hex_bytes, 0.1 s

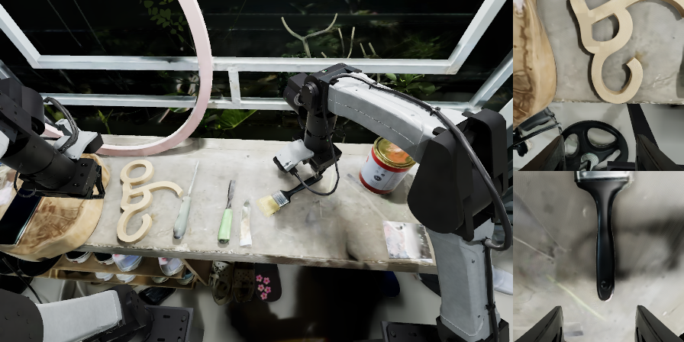R 120 535 373, 2 100 -2, -50 3 87, 47. L -357 438 256, -7 99 14, 100 8 -6, 48. Camera 629, -3 83 56, 100 4 0

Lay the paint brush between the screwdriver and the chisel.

80280482480080080083B7FD800805800800800834
